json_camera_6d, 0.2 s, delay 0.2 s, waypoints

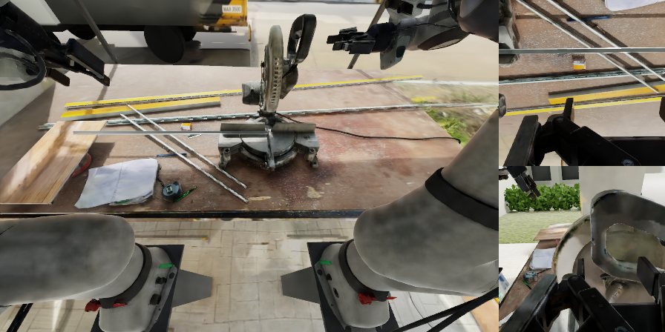R 268 -396 527, -100 7 5, -2 -80 59, 58. L -377 -195 386, -3 11 99, -100 1 -3, 88. Camera 611, 1 -59 -81
{"right": {"position": [0.268, -0.396, 0.527], "rotation": [-0.082, -0.591, -0.803, -0.021, -0.804, 0.594], "gripper": 0.058}, "left": {"position": [-0.377, -0.195, 0.386], "rotation": [0.015, 0.994, -0.108, -0.999, 0.012, -0.032], "gripper": 0.088}}

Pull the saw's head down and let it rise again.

{"done": true}
